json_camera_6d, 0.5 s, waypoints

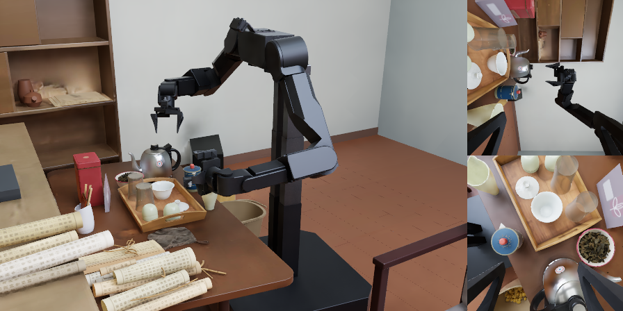R -274 -104 1996, -1 99 -14, -100 -1 -1, 83. L -121 38 1611, -59 -28 76, -1 -94 -35, 97. Base. Camera 838, 0 -94 -34
{"right": {"position": [-0.274, -0.104, 1.996], "rotation": [0.007, -0.139, -0.990, -1.000, -0.007, -0.006], "gripper": 0.083}, "left": {"position": [-0.121, 0.038, 1.611], "rotation": [-0.810, 0.206, -0.548, -0.005, -0.938, -0.345], "gripper": 0.097}, "base": [0.000, 0.000, 0.000]}

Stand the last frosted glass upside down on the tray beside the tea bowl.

{"done": true}
